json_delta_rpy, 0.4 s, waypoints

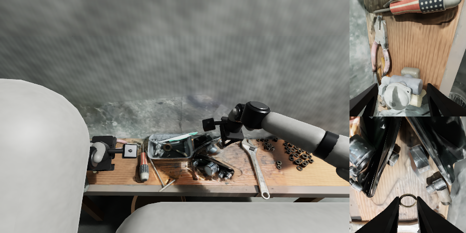R 474 -133 108, -1 12 -99, 100 -3 -2, 21. L 390 290 141, 42 1 -91, -91 -3 -42, 59. Base. Camera 64 60 671, 70 1 -71, 0 -100 -1

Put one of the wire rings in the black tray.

{"right": {"position": {"x": -1.6, "y": 152.3, "z": 0.7}, "rotation": {"roll": 3.5, "pitch": 0.6, "yaw": 0.3}, "grip": 0.00}, "left": {"rotation": {"roll": 0.0, "pitch": -0.1, "yaw": -0.1}, "grip": 0.67}, "base": {"forward": 0.0, "left": 0.0, "turn_left": 0.1}}
